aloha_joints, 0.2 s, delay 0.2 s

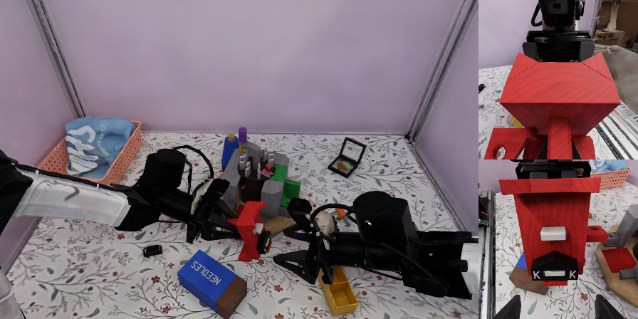R joints 59 69 33 11 -12 -3, 173 -65 173, 32 86 -40, 93 -36 -1, 62. L joints -40 101 51 26 66 21, 201 18 180, -34 -93 -15, -94 34 1, 14. Camera -171 12 679, 76 2 -65, 2 -100 0
[-0.705, 1.767, 0.897, 0.446, 1.157, 0.368, 0.15, 1.022, 1.212, 0.576, 0.199, -0.211, -0.061, 0.66]

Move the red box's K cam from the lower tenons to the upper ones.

[-0.705, 1.767, 0.897, 0.446, 1.157, 0.368, 0.00, 1.025, 1.206, 0.584, 0.205, -0.215, -0.062, 0.67]
